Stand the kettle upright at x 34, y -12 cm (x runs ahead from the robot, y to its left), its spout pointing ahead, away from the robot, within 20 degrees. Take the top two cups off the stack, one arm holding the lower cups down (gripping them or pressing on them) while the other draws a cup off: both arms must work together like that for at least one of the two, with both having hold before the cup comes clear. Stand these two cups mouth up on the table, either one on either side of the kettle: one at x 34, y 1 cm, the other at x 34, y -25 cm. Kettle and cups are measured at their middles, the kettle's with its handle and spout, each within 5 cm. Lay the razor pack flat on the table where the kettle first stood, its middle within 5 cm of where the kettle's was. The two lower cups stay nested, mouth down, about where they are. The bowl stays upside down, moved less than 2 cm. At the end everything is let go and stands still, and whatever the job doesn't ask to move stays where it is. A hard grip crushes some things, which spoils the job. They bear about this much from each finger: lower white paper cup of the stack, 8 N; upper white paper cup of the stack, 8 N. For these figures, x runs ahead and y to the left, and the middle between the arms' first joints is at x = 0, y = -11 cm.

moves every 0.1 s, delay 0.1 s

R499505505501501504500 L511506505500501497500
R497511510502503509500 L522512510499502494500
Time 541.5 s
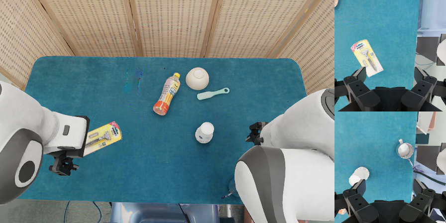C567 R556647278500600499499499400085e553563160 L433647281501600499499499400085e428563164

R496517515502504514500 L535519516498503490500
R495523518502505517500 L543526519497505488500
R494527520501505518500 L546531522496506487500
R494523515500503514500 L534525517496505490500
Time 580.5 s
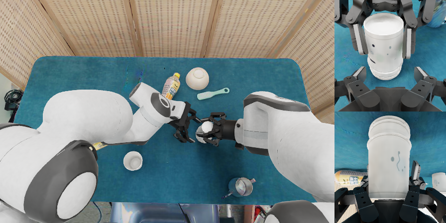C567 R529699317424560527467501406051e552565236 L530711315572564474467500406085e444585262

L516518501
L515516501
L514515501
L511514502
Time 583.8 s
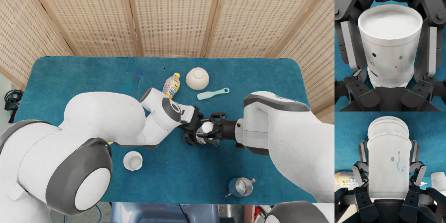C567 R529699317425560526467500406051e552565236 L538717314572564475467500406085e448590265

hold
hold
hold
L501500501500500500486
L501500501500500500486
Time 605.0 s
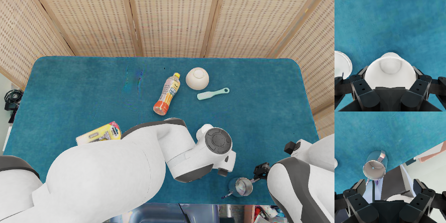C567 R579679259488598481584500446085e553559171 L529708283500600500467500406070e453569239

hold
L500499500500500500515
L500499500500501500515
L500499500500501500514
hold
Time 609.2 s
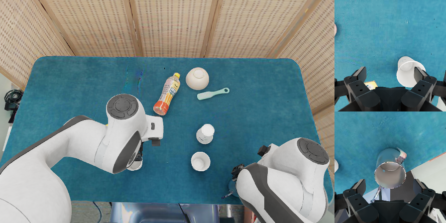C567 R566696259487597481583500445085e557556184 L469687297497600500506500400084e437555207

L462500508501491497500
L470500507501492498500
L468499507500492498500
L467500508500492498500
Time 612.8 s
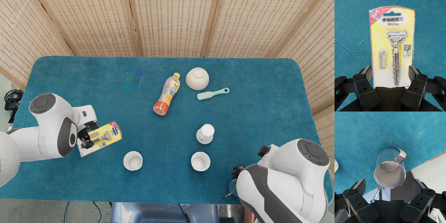C567 R567696259487597482583500445085e556556184 L413708310500600501543501410066e423561231

L502502502
L503499500
L502497499
L502496498
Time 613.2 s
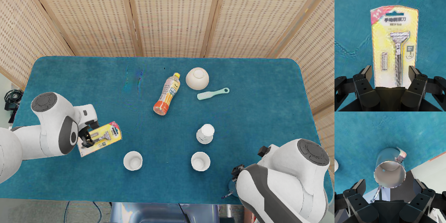C567 R566695259487597481583500445085e556556183 L413709311500600500543500410066e423562233

L501496498
L500496498
L500496498
L500496498
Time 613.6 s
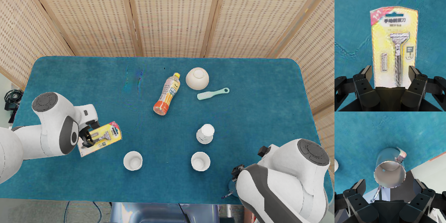C567 R566695259487597481583500445085e556556183 L413709311500600500543500410066e423562233

L500497498
L500497498
L500498497
L501499496
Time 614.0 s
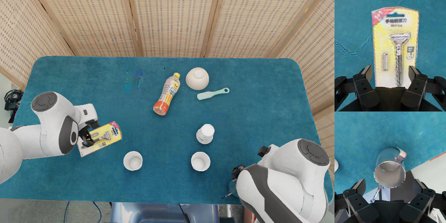C567 R567695259487597481583500445085e556556183 L413708311500600501544501410066e423562233

L501500496
L501501496
L501500497
L500500499
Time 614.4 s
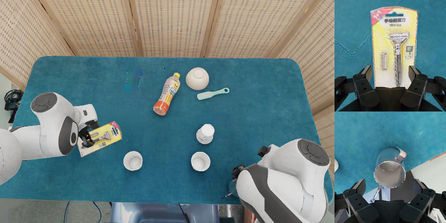C567 R567695259487597481583500445085e556556183 L413708310500600501544500410066e423561232

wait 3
R500504501 L501504501
R500509501 L502508501
R500514501 L502514501499499500500
R500518501 L503518502
R500521501 L502521503
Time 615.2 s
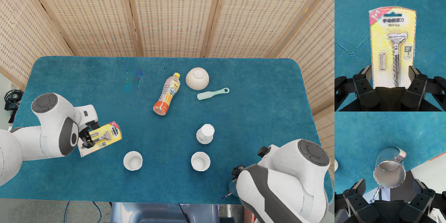C567 R567696259487597482583501445085e557556184 L414709310500600500544500410066e423562233

R500520502 L501520504
R500520503 L501520505
R500520504 L500519506
R499521504 L500519507
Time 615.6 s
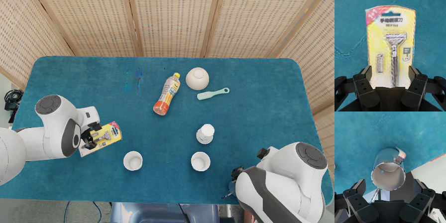C567 R567699258487598482584501445085e557555186 L414712309500600499544499410066e423562235

R499521504 L501520507501499500500
R498520504 L501519508
R497517504 L500517507
R496515504 L500514507
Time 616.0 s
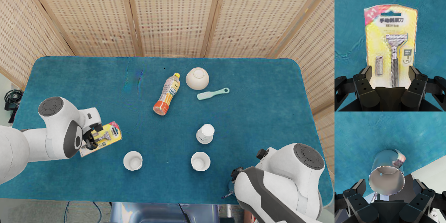C567 R568701258488598482584500445085e557555190 L415714309500600500545500411066e423563236

R496512505 L499512507
R496511505 L499510507
R496510505 L498510508
R496510505 L499509507
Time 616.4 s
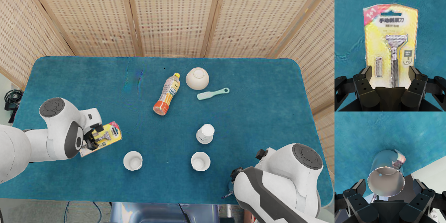C567 R568702258488598482584500445085e558555192 L415715309500600500545500411066e422564238

R496510504 L499508506
R497508502 L500505505
R499506501 L500502503
R500502502
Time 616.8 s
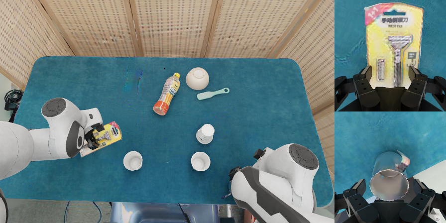C567 R566705259488598481584500445085e558555195 L415718311500600500545500411066e422566240

R501499503 L500497500
R501497503 L500496499
R500497501 L500497498
R499497499 L500497498
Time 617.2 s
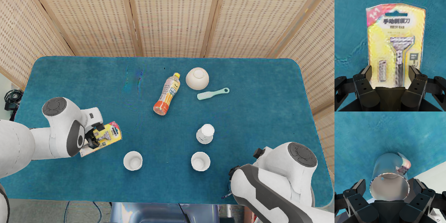C567 R567705260488597481583500445085e558555197 L415718311500600500545500411066e422566241

R499498498 L500497498
R499498498 L500497498
R499498498 L500497498
R499498498 L500497498
R499498498 L500497498
R499498498 L500497498
R499498498 L500498497
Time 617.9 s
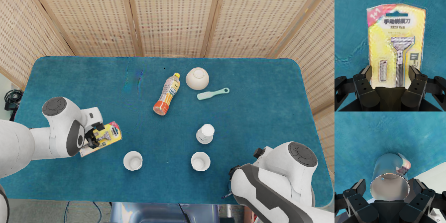C567 R567705260488597481583500445085e558555197 L415717312500600501545501411066e422566241

R499498499 L500499496
R499498499 L500500496
R499498500 L500500497
R499498500 L500500498
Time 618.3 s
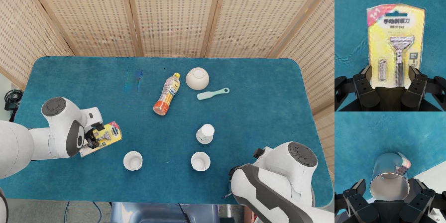C567 R567705259487597481583500445085e558555197 L415717311500600500545501411066e422565240

hold
hold
hold
hold
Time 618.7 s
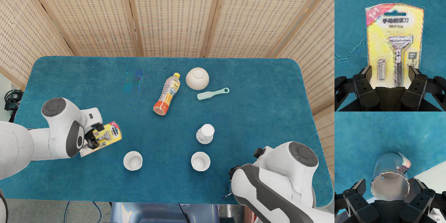C567 R567704260487597481583500445085e558555196 L415717311500600500545500411066e422565240

hold
hold
hold
hold
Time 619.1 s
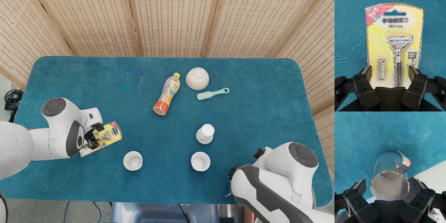C567 R566704259487597481583500445085e558555196 L415717311500600500545500411066e422565240

hold
R501500501500500500460 L500500501500500500460
R501500501500500500460 L500500501500500500460
R501500501500500500460 L500500501500500500460
R501500501500500500470 L500500501500500500461
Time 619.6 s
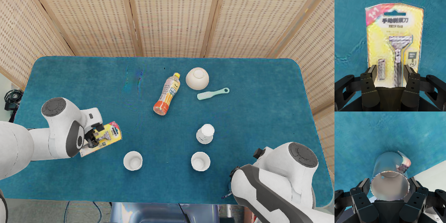C567 R566704259487597481583500445064e558555195 L415717311500600500545500411040e422565240

R501501500500500500477 L500501500500500500470
R501501500500500500477 L500502500500500500472
R501501500500500500477 L500502500500500500472
L500502500500500500472
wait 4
R501489500500502500490 L500490500
R501477500500503500490 L500478500
R500457500500506500490 L500459500
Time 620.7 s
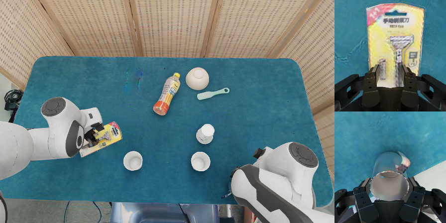C567 R566704259487597481583500445063e558555192 L415716311500600500545500411038e422564238

R501439501500508499490 L501441501
R500429503501510498490 L501428502
R499426503502510497490 L503422501
R494436502501513496490 L508427498
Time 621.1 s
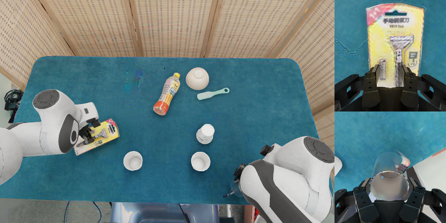C567 R565688260482597481579503439063e556557178 L413701311498600499546500411038e425560228

R490448502501515495490 L512436495
R482463503499521495490 L517449492501507497490
R476474504499525496490 L520459489500513497490
R470483506498528497490 L524468486500520497490
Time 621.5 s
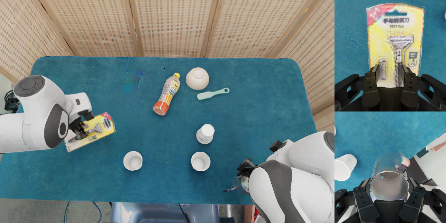C567 R561675261481597486569503427063e553561165 L415684310497600499543501410038e428556213

R467489507498529498490 L526473484500525497490
R463493507498530498490 L528477481501527497490
R461495508498530498490 L530480478501528497490
R460497509499530497490 L531482476501528497490
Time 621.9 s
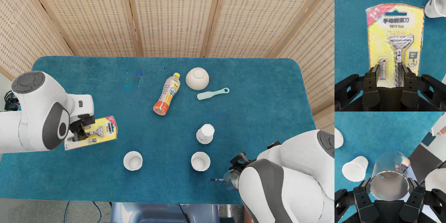C567 R551673264477597489546501411063e551562162 L421678306497600499519500402038e430555205

R460498509500530497490 L531483475501529497490
R460499509500531497490 L524487481501521497490
R460499508501531497490 L516490487501513497490
R461499508501531497490 L509494492501506497490
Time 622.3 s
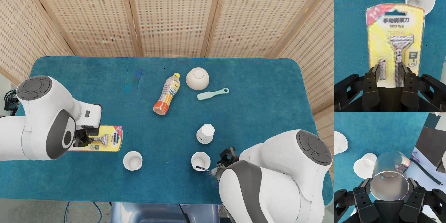C567 R539673267475597495518499402063e550562162 L427675301497600499497499400038e431555198

R461498508501530497490 L506496495501503497490
R461498508501530497490 L505497496500502497490
R461498509501530497490 L505497497501502497490
R461498509501530498490e488504494 L504496497501502497490
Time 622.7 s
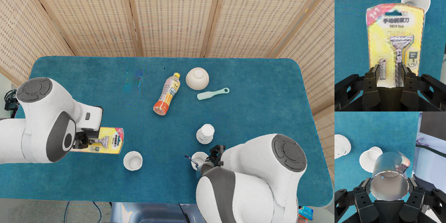C567 R527673270476597501490499401063e548563161 L428675301498600499496499400038e431555197

R460499509501530498490e486503497 L503496497
R460499510500530498490 L501497498
R460498511500531498490 L500498498
R459497512500531499490
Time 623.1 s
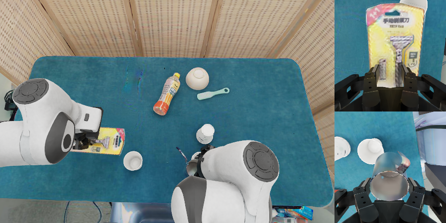C567 R516673273478597509462500408063e545564160 L429674300500600500494500400038e431555195

R457498514500530499490
R458501514499530500490 L498501501
R458505514498530500490 L498501501
R461511514498529501490 L499501501
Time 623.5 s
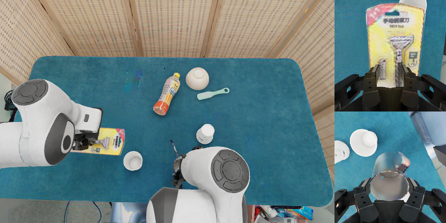C567 R506672275483597516437502423063e541564160 L429674300500600500495500400038e432555194

R463517514498528501490
R468526512498520501490
R471533510497513501490
R477542507497507502490
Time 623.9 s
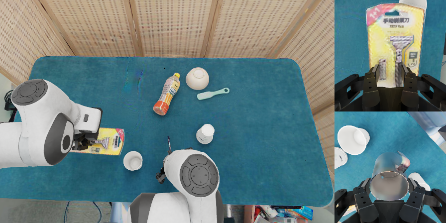C567 R499677278488597521422504438063e536563166 L429674300500600500495500400038e432555194

R481548506496504503490
R484541504496503503490
R485540502496503503490
R486537501497502503490
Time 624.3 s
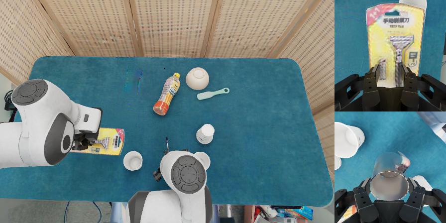C567 R498689279489597520420503439063e534559180 L429674300500600500494500400038e432555194

R486533501498502503490
R486530499498501502490
R487526499498501502490
R487521498
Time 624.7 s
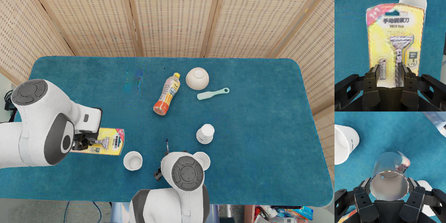C567 R498697279488597520420502440063e535557194 L429674300500600500494500400038e432555194

R487517499
R487514498
R488513498e506501530
R487512498
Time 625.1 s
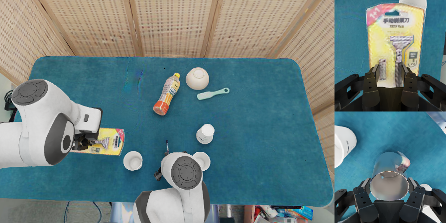C567 R498701280488597519420502440063e536557202 L429674299500600500494500400038e432555195

R487511498
R487510498499501503490 L500500502
R486507497499501504490 L500499502
R485504497498501504490 L500499502
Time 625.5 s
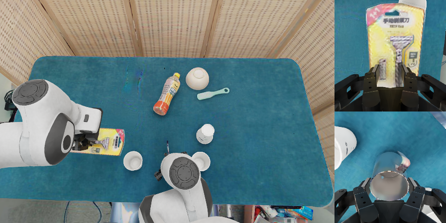C567 R499703280490598519420504440063e537557206 L429674299500600500494500400038e432555195

R484502497498501504490 L500499502
R484500497499500504490
R484499497499501504490
R484499497500500504490
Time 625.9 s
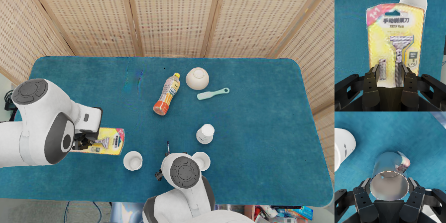C567 R499704280490598519420503440063e538557209 L429674300500600500494500400038e432555195

R485499497499500504490
R487499498499500503490
R492499499
R496499501
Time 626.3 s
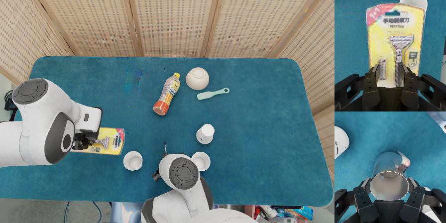C567 R495704279487597518420500440063e539557210 L429674300500600500494500400038e432555195

hold
hold
R502500501
R502500501
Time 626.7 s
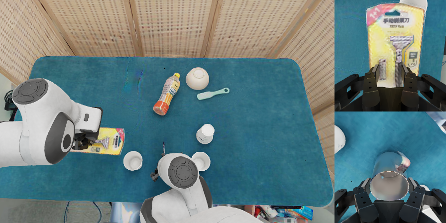C567 R494704279486597518420499440063e540557211 L429674300500600500494500400038e432555195

R503500501
R503500501
R504500501
R504500501
R503500501
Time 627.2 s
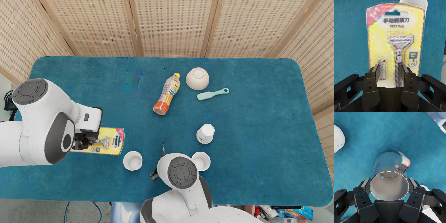C567 R494704279486597518420499441063e540557211 L429674300500600500494500400038e432555195

R502500500
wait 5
R502502500
R502503500
R502503500500501500522
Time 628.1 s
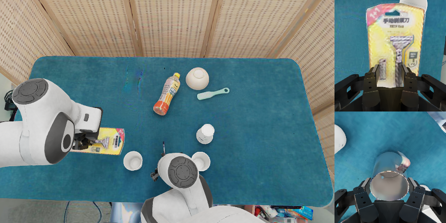C567 R494704279487597518421500439063e540557211 L429674300500600500494500400038e432555195

R501503499500502501522
R498502498500502501522
R496502497500501502516
R495502497
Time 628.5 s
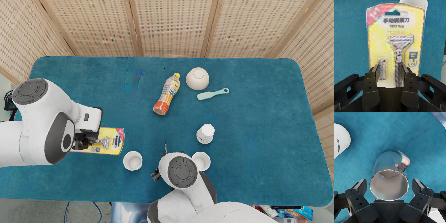C567 R496704280488598519420502440085e541557212 L429674300500600500494500400038e432555195

R496502497499501503500
R497502497499501502500
R498502498
R498501499
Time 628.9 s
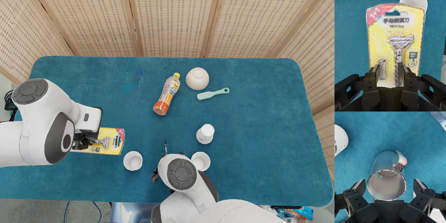C567 R495704279487597519420501440085e542557213 L429674300500600500495500400038e432555195

hold
hold
hold
R500494501
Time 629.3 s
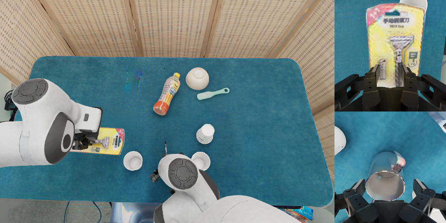C567 R495705279486597518420500441085e543557214 L429674300500600500495500400038e432555195

R499488501
R498475500e470498438
R498461500501497499500e468499415
R497445502503497498500e469501393
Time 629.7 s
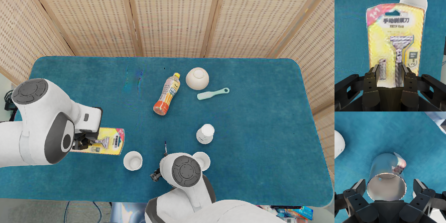C567 R496705278485598515418496443085e540557209 L429674300500600500495500400038e432555195

R495431505505497498500e474506378
R494424506506497498500
R504427501506498498500 L512500497
R515434497505499499500 L524501494
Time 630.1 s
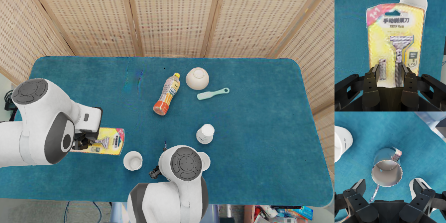C567 R495690280487598515418498442085e535558188 L429674300500600500494500400038e432555195

R516451494504499500500 L527501493
R522463492502502500500 L537501489
R526474489501504500500 L542501485
R530479487500506500500 L547501482
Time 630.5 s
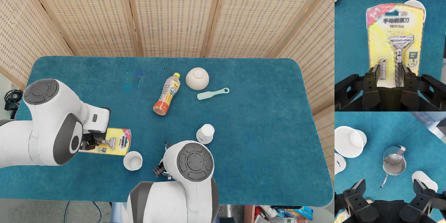C567 R502678280488598516416499445085e535561171 L438674299501600500493500400038e432555195

R524483488500505501500 L537500483
R528484488501506500500 L536499482
R532486487501506500500 L537499481
R539486487500508500500 L541499479
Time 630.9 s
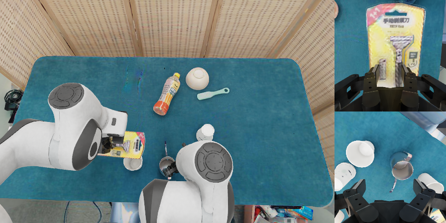C567 R511676278489598515412498452085e535564164 L450675297501600499493499400038e433555194

R532487489501506500500 L533499481
R536487489501506499500e487525462 L535499481
R538487489501506498500e484526463 L536499481
R544487489500507498500 L540499481
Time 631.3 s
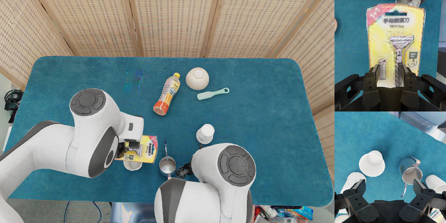C567 R521676276490599514408496461085e534567159 L462675293501600499493499400038e434555193

R536487491501504498500 L532499483
R537487491501504499500 L534498484
R538487490501505499500 L536498485
R542487489500506499500 L542497486
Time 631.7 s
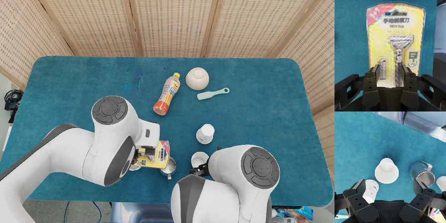C567 R533675274492599513405496469085e530569156 L472676288500600499493499400038e435555192

R534488490501504499500 L534497489
R535488490501504499500e475523481 L537498489
R537488490501504499500e473522485 L539500489
R542487489500506498500 L544502488
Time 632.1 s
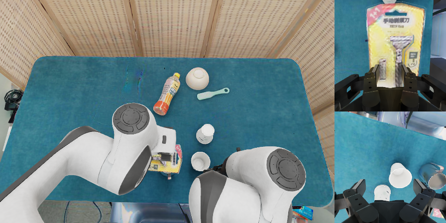C567 R544674272493599511403495478085e527571155 L483675285500600501493501400038e436555191

R534487491501504498500 L537503490
R534488491501504499500 L540504490
R535488490500504499500 L543505491
R540488489500505499500 L548506490
